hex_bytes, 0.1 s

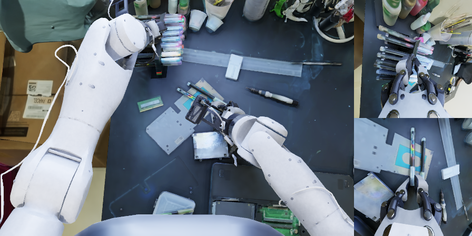R 108 999 313, -34 77 54, 49 -35 80, 10. L -47 879 500, 32 78 54, 86 -48 18, 0. Camera 1017, 0 96 28, 100 0 0

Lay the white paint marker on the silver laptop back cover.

82D81E7BB800800800D0C800800800800800800FFF
